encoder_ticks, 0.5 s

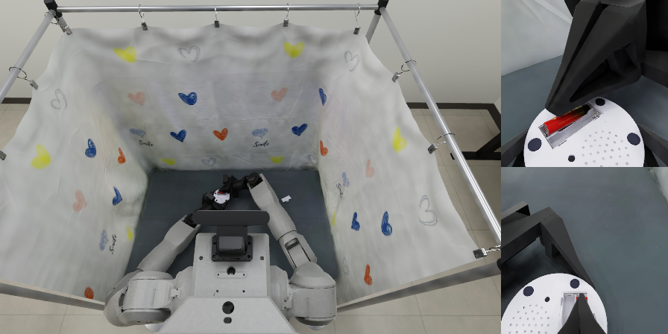R joints -21 -10 31 73 8 -10 67, 568 94 57, -2 87 -50, 100 1 -2, 0. L joints -2 34 -32 -93 27 -2 9, 542 93 31, 75 -62 -25, -63 -77 2, 85. Camera -87 -35 1385, 52 -2 -86, -1 -100 2
1814,1932,2401,2878,2142,1939,2812,0,2025,2432,1680,986,2353,2027,2152,85

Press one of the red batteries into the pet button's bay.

1814,1933,2403,2866,2144,1947,2810,0,2024,2433,1682,983,2355,2033,2151,45
